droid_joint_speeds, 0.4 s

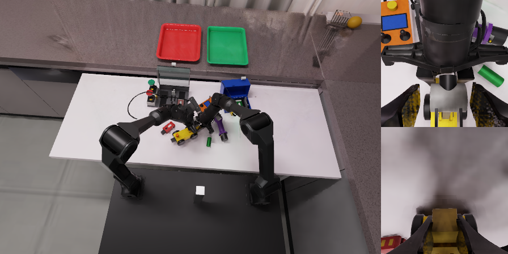R joints 29 127 -85 32 59 71, 309 2 32, -24 41 -88, -86 -52 0, 22. L joints -35 94 -57 -35 28 51, 300 23 132, 30 -49 -82, -85 -52 -1, 51. Camera -179 37 995, 46 0 -89, 5 -100 2

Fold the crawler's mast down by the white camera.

[0.00, 0.00, 0.00, 0.00, 0.00, 0.00, 1.00, -0.01, -0.02, 0.01, 0.03, 0.01, -0.03, 0.73]
